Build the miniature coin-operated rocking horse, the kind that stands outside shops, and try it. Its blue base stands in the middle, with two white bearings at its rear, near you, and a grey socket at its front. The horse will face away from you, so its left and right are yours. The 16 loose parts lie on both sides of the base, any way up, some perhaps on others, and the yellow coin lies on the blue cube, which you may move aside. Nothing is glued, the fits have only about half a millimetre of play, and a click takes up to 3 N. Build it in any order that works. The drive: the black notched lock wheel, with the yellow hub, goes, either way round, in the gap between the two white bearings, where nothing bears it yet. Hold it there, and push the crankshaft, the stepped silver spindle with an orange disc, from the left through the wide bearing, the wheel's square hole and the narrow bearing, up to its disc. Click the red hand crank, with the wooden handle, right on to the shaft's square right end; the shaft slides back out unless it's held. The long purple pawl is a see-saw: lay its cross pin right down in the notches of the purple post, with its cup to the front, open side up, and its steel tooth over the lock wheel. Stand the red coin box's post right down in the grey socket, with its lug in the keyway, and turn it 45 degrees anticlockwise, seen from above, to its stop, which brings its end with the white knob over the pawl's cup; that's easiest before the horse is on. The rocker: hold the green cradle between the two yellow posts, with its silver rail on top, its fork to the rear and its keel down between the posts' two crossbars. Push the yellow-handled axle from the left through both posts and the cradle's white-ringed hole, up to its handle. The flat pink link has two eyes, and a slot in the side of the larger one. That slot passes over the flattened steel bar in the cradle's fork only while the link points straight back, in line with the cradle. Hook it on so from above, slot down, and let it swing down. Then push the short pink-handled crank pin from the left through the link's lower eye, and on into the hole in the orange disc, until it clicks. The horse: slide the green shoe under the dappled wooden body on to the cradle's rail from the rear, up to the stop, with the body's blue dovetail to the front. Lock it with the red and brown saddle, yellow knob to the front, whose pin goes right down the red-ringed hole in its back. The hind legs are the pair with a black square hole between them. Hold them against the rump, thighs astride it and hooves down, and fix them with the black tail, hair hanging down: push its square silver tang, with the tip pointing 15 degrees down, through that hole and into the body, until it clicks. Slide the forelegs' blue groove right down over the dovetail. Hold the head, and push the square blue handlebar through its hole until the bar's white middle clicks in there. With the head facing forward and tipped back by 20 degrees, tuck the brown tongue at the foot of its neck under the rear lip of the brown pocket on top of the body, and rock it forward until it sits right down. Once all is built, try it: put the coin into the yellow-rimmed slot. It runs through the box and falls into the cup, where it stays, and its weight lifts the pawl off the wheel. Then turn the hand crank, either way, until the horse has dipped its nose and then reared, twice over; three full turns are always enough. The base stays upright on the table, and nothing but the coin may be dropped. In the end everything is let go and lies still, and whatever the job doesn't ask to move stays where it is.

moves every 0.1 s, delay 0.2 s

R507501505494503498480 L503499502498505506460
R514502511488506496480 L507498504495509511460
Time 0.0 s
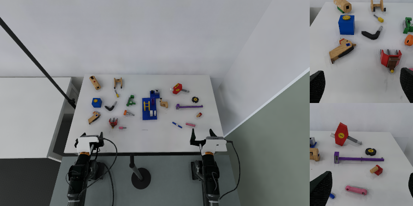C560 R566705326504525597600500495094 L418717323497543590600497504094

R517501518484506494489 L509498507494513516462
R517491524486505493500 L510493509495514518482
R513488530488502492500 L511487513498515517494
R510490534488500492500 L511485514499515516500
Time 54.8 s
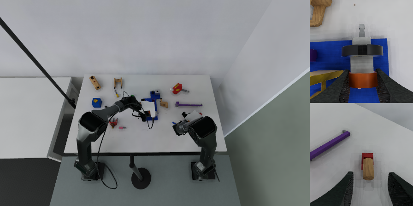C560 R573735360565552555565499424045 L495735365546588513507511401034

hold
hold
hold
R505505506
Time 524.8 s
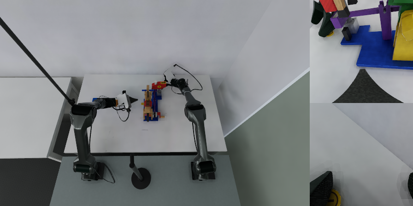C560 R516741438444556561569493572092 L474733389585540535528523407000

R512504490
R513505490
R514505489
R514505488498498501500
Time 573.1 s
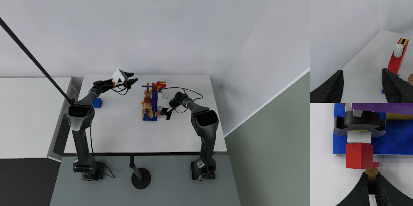C560 R516741365457590503505499600012 L473700412583522551552499415050

R502494480500497498490
R502488480500497498490
R502482483500497499490
R502484491
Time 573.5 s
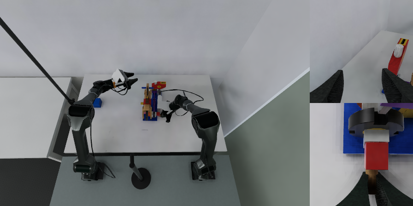C560 R516741361458591503504499600012 L473700412583522551552499415050

R502488496
R502493500
R502495501
R502495501
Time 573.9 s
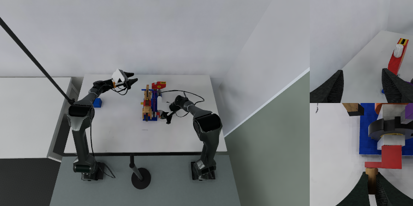C560 R516738358458591501503501600012 L473700412583522551552499415050

R502495501
R502496501
R502499501
hold
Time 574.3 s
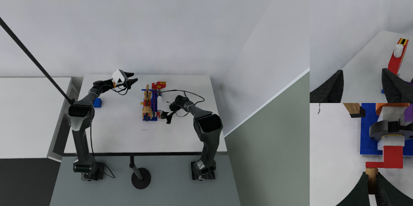C560 R516737358458591501503500600012 L473700412583522551552499415050

hold
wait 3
R501501500500500499524
R501501500500500499524
R501501500500500500517
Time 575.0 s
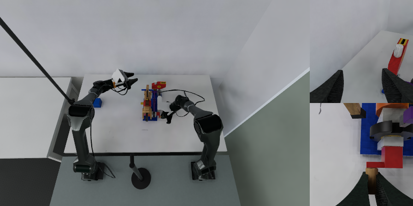C560 R516736358458591502502499600016 L473700412583522551552499415050

R500502496
R500502495
R500502496
R500502496
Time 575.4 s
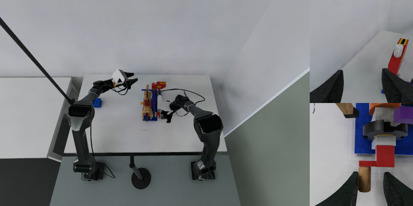C560 R516736359458591504503497600034 L473700412583522551552499415050

R500502496
R500502496
R500501497
hold
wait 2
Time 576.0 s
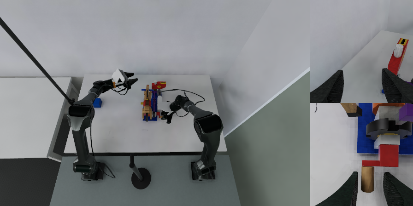C560 R516737359458591503503498600034 L473700412583522551552499415050

R505491500
R510481500
R514474500
R517471502
R523471502
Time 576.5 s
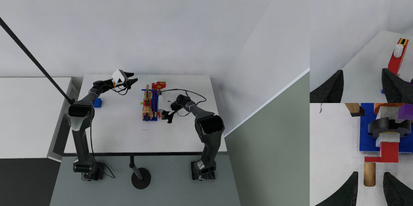C560 R518733358457590502503499600034 L473700412583522551552499415050

R528471502
R531471502
R531472501
R525477501
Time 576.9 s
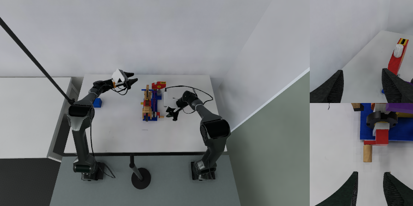C560 R526723358457590502504499600034 L473700412583522551552499415050

R520483501
R511490501
R506496502
R502498502
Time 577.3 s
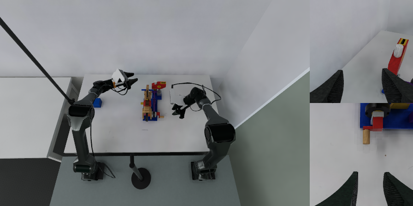C560 R533717358457590502504499600034 L473700412583522551552499415050

R501499503
R501499503
R501500503
R501500502
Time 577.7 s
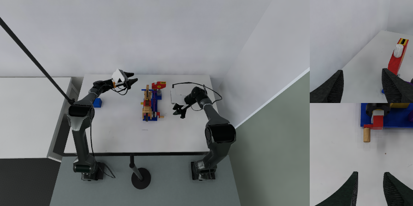C560 R533716358457590502503499600034 L473700412583522551552499415050

hold
hold
hold
hold
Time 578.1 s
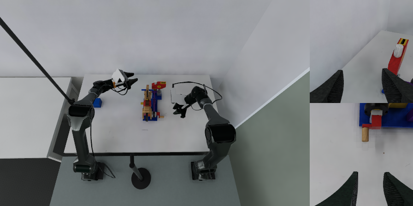C560 R534716358458591503503498600034 L473700412583522551552499415050

hold
hold
hold
hold
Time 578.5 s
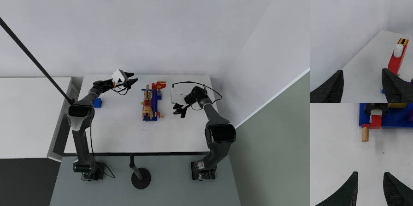C560 R534716358458591503503498600034 L473700412583522551552499415050

hold
hold
hold
hold
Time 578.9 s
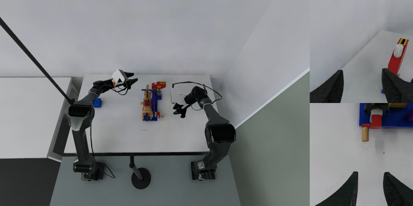C560 R534716358458591503503498600034 L473700412583522551552499415050

hold
hold
hold
hold
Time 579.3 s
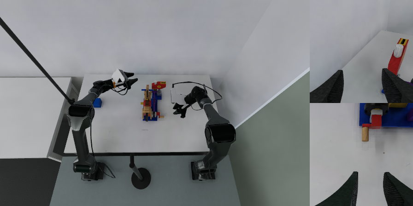C560 R534716358458591503503498600034 L473700412583522551552499415050

done
